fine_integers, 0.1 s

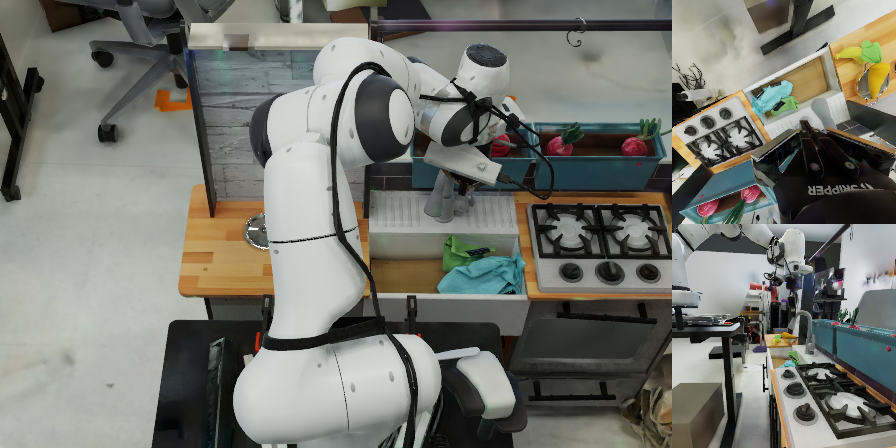R 606 -214 200, -1 -1 -100, 37 93 -1, 0. Camera -485 -23 1508, 60 3 -80, 5 -100 0
60556,-21425,19982,-5952,-30796,121,10

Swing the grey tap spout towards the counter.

61444,-21268,19897,-6001,-30883,-13,30
